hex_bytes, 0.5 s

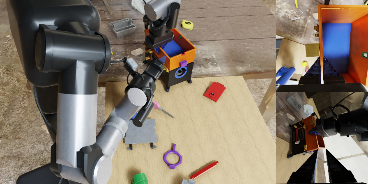R 96 674 812, 38 6 92, 33 -94 -8, 28. L 90 735 941, -1 95 32, 89 -14 43, 7. Camera 895, 0 73 69, 100 0 0

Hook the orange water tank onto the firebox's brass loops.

800800800800800800B947F980A80986B80D810FFF
